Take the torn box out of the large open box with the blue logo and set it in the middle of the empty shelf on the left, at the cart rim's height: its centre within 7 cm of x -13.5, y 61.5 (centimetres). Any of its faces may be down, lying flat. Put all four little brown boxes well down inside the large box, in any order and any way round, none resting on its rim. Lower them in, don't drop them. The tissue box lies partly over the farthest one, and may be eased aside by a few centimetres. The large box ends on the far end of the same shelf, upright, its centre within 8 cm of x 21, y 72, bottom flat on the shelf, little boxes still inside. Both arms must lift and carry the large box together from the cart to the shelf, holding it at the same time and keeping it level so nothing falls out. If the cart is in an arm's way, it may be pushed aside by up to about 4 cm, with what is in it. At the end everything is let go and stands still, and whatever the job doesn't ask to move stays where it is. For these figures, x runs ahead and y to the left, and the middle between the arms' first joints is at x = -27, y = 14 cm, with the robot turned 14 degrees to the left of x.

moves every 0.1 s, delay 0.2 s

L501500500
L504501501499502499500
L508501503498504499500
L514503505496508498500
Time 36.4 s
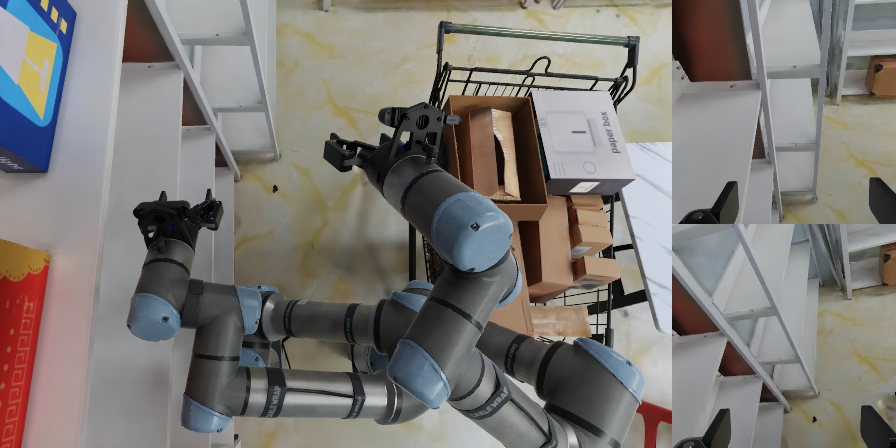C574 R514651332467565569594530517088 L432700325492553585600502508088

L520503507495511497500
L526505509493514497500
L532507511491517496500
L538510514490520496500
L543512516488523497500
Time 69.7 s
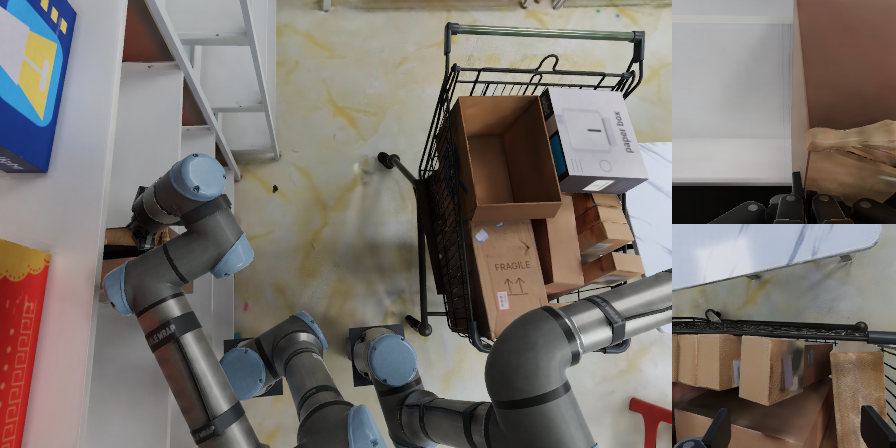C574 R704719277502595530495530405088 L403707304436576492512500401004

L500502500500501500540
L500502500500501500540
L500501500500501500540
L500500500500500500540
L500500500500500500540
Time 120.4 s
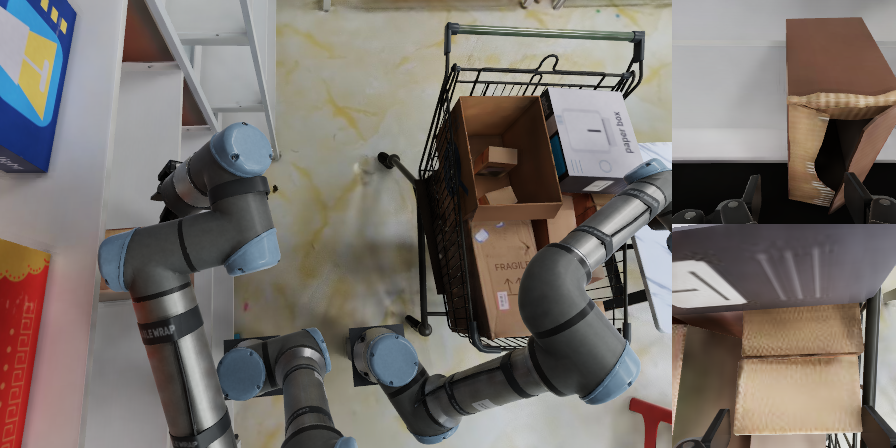C574 R702759331479596520598522498088 L423684305436577493511500401060

R500502498
R500502498
R500502499
R500502499
hold
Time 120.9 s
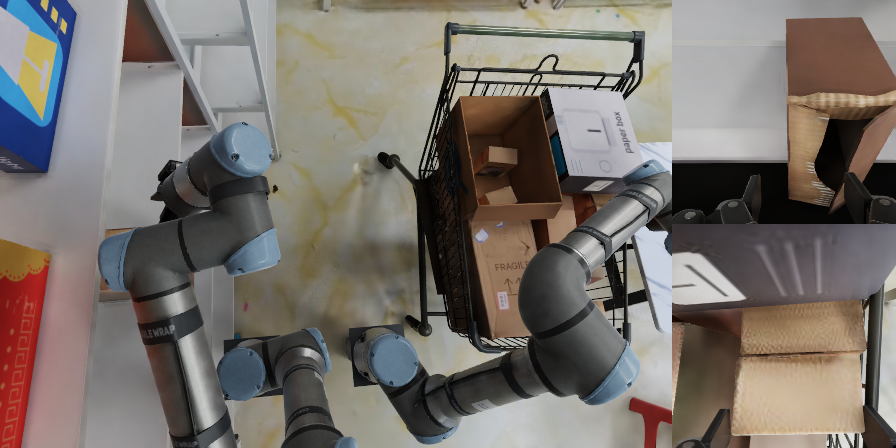C574 R702760331479596520598522498088 L423684305436577493511500401060

hold
hold
R501499499500501500482
R501499499500501500482
R501499499500501500482
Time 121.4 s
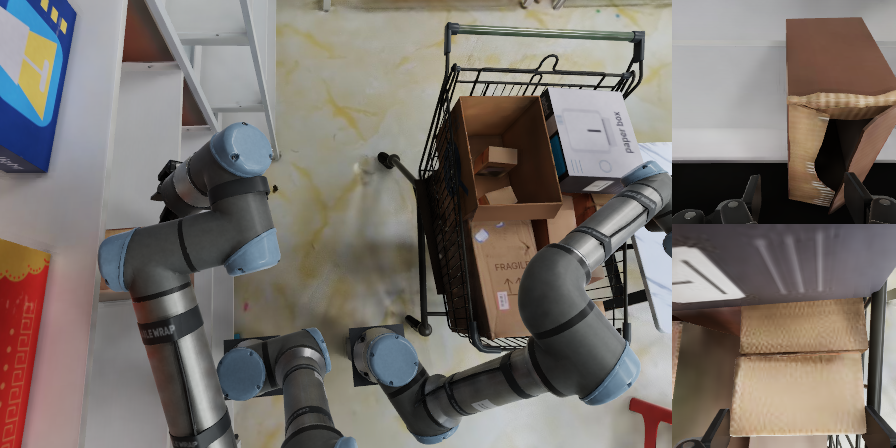C574 R701761330479596520598522498088 L423684305436577493511500401060

hold
R500500500500500500489
R500501500500500500490
R500501500500500500490
R500501500500500500490
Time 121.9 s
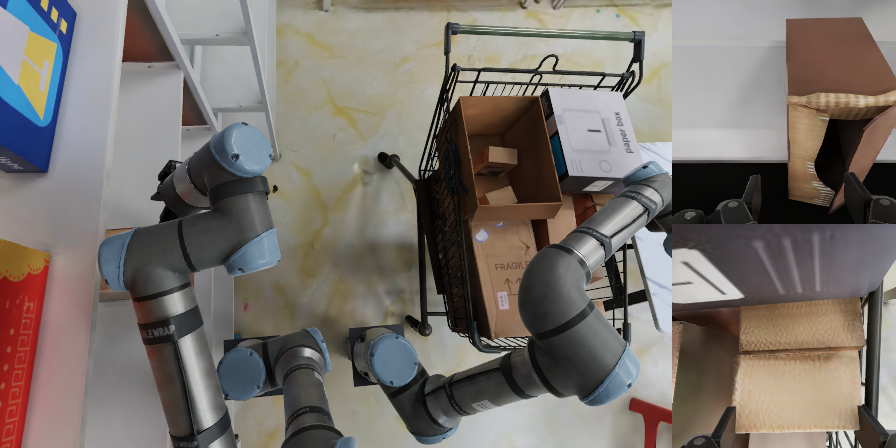C574 R702760330479596520598522497080 L423684305436577493511500401060

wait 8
R506444504506499494490
R507337505518497482490
R507339505518497482490
R504362503516497485490
R495355497516497484490
R493396497511497488490
R494422497508498491490
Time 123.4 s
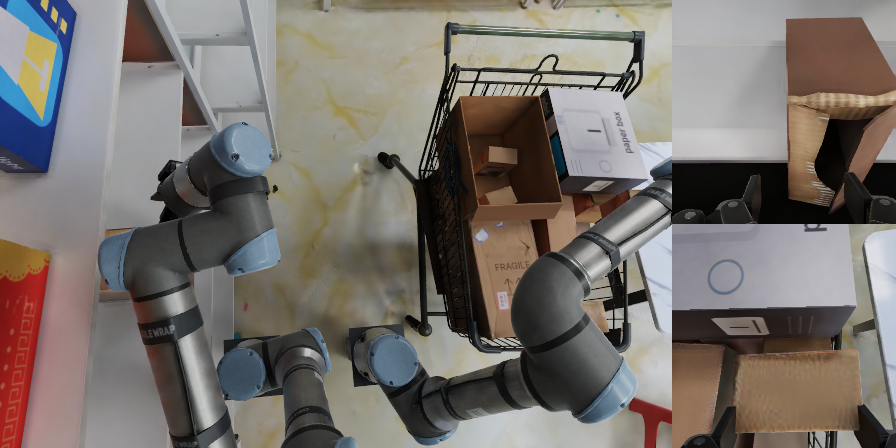C574 R704728332491594532600509501080 L423684305436577493511500401060

R495452498505499494490
R497474498503499497490
R498486499
R499492499
R500496500
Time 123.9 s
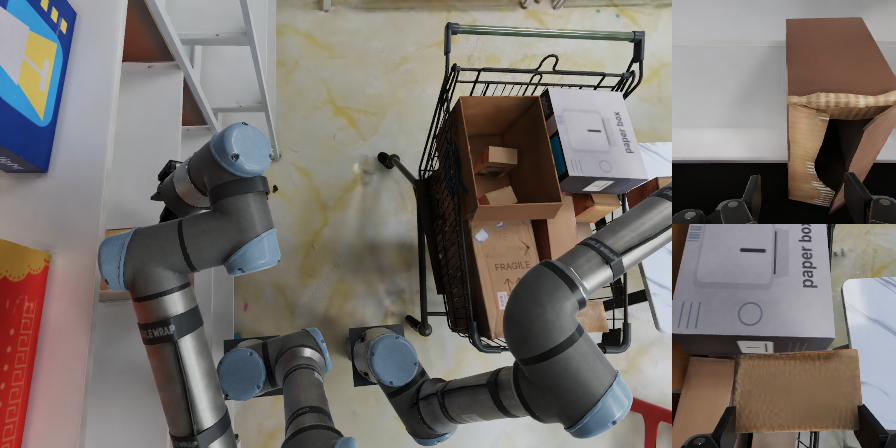C574 R702707331498592540600501503080 L423684305436577493511500401060

hold
hold
hold
hold
R500502500
